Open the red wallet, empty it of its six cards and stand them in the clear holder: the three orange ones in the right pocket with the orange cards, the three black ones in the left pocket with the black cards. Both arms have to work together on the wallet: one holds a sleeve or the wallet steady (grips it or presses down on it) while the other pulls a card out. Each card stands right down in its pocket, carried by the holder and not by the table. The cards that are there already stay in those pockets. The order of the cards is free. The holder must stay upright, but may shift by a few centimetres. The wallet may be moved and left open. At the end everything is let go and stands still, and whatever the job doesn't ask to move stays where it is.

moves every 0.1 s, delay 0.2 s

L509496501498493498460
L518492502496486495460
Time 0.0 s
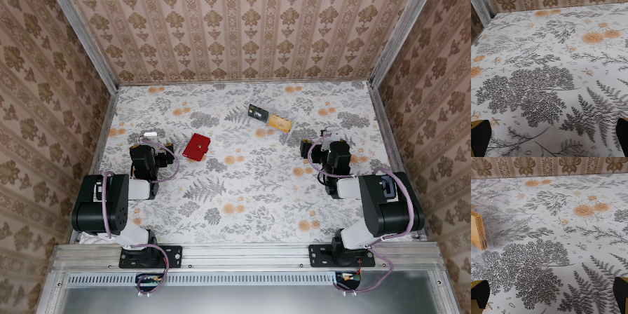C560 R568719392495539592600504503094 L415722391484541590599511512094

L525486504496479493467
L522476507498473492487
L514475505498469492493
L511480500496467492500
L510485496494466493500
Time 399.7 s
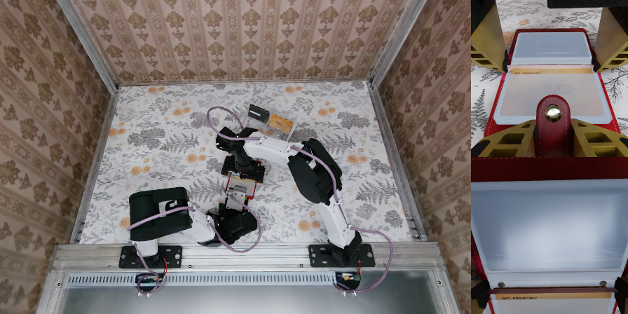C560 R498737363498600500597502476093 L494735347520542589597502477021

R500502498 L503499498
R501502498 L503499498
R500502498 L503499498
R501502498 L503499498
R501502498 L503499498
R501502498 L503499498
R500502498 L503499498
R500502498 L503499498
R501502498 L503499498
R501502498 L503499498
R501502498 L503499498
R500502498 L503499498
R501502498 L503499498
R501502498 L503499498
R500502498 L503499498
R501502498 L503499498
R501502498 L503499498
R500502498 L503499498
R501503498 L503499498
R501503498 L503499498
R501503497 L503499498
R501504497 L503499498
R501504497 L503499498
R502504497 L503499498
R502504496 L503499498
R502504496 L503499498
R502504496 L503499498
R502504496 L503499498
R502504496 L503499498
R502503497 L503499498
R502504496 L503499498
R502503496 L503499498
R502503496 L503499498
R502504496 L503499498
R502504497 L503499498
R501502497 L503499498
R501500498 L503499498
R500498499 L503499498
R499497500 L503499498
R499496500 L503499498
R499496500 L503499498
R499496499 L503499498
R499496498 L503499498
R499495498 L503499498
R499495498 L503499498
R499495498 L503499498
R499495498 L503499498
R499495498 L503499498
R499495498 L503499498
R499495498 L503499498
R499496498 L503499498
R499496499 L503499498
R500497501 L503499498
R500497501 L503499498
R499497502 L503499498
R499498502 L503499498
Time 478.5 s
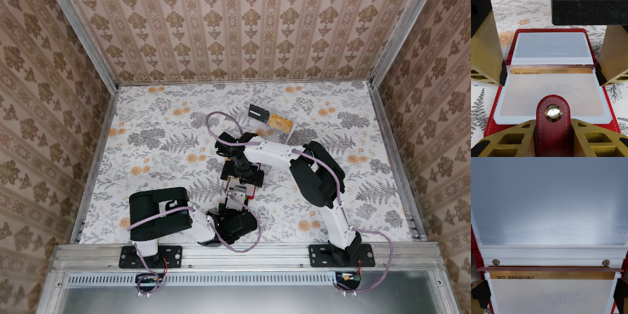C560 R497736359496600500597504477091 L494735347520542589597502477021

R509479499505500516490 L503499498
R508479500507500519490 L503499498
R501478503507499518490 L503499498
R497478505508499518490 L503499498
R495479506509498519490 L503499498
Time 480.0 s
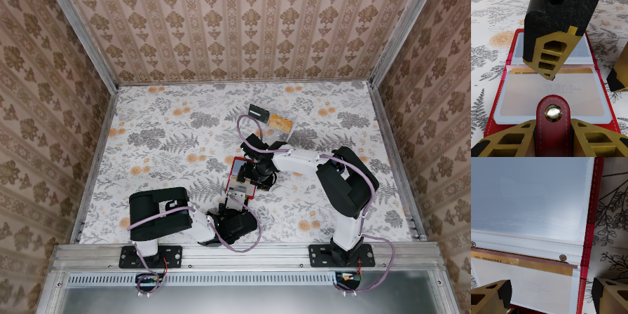C560 R504736356470595503593530477060 L494735347520542589597502477021

R495487503505500506500 L503499498
R495487503505500506500 L503499498
R496487503505500506500 L503499498
R496487503505500506500 L503499498
R496487503505500506500 L503499498
R496487503505500506500 L503499498
R496487503505499506500 L503499498
R496488503504500505500 L503499498
R496488503504500504500 L503499498
R496488503503500504500 L503499498
R497488503503500504500 L503499498
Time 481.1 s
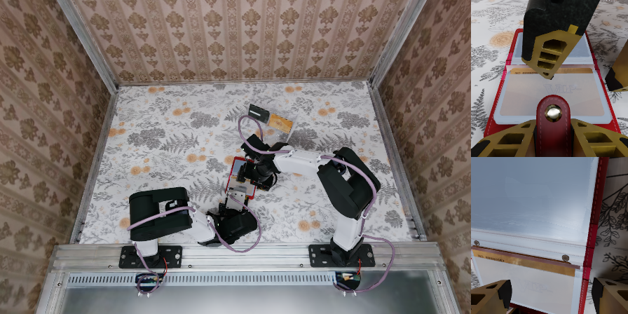C560 R504736356469595505592532477060 L494735347520542589597502477021

R497488503503500504500 L503499498
R497488503503500504500 L503499498
R497488503504500504500 L503499498
R497489502504500504500 L503499498
R498490502503500503500 L503499498
R498490502503500503500 L503499498
R498491501503500503500 L503499498
R498492501503500503500 L503499498
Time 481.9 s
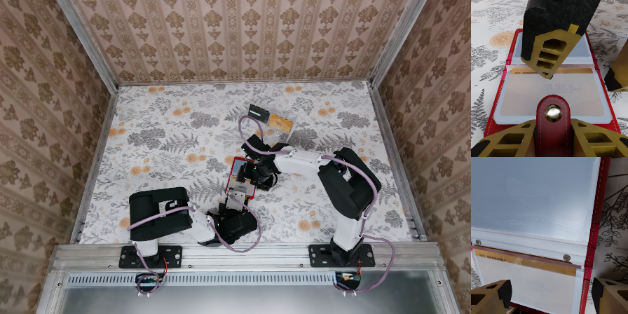C560 R504735356468594505592533478060 L494735347520542589597502477021

R499492501503500503500 L503499498
R499493501502500502500 L503499498
R498493501502500502500 L503499498
R498494501502500502500 L503499498
R498494501502500502500 L503499498
R498495501502500502500 L503499498
R498495501502500502500 L503499498
R498495501502500502500 L503499498
R498495501 L503499498
R498495501 L503499498
R498495501 L503499498
R499495501 L503499498
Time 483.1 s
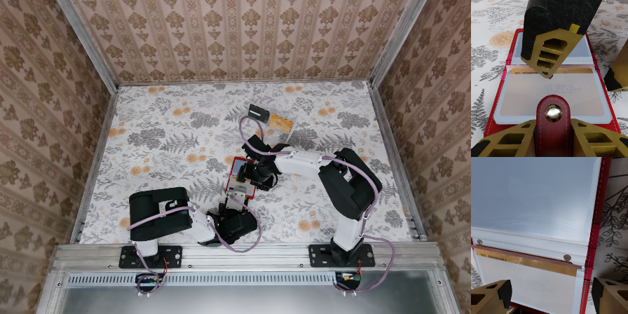C560 R503735356467594506592534478060 L494735347520542589597502477021

R499496501 L503499498
R499496501 L503499498
R499496501 L503499498
R499496501 L503499498
R499496500 L503499498
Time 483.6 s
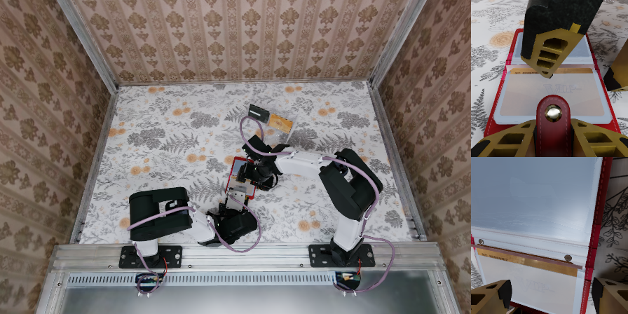C560 R503735356466594507591534478060 L494735347520542589597502477021

R499496500 L503499498
R499496500 L503499498
R499496501 L503499498
R499496501 L503499498
R499496501 L503499498
R499496501 L503499498
R499496501 L503499498
R499496500 L503499498
R499497500 L503499498
R500498500 L503499498
L503499498
L503499498
L503499498
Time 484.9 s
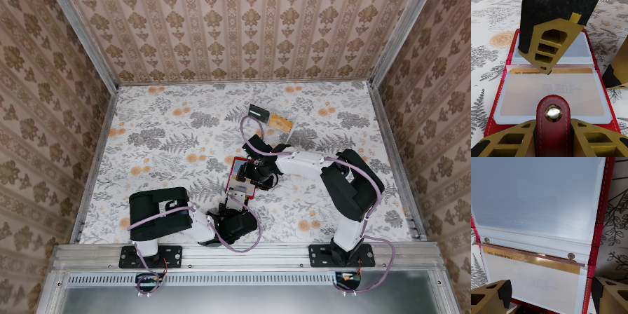C560 R503734357465594508591535478060 L494735347520542589597502477021

L503499498
L503499498
L503499498
L503499498
L503499498
L503499498
L503499498
L503499498
L503499498
L503499498
L503499498
R500500500 L503499498
R499501501 L503499498
R499502501 L503499498
R499503501 L503499498
R499503501500500500495 L503499498
R499503502500500500495 L503499498
R499503502500500500494 L503499498
R499503501 L503499498
R498503501 L503499498
R499503501 L503499498
R499503502 L503499498
